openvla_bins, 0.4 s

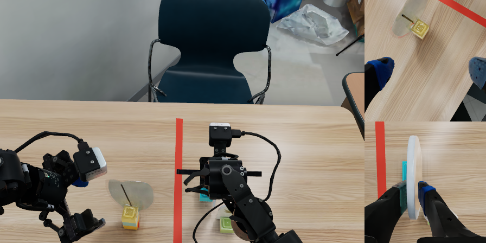R 76 109 757, 3 8 100, 100 2 -3, 5. L -165 149 623, 41 36 84, 48 70 -54, 84. Camera 789, 3 -63 -77

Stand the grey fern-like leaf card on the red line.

113 130 126 128 84 76 0 128 128 128 128 128 128 231
